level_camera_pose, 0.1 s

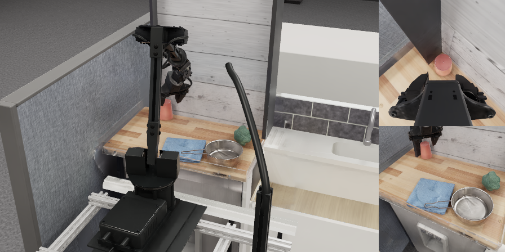R -57 602 1271, -24 84 50, 91 1 41, 43. Camera 678, 0 48 88, 100 0 0
R486650568476584550591501541043

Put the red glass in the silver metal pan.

R485652569477584550591501541043
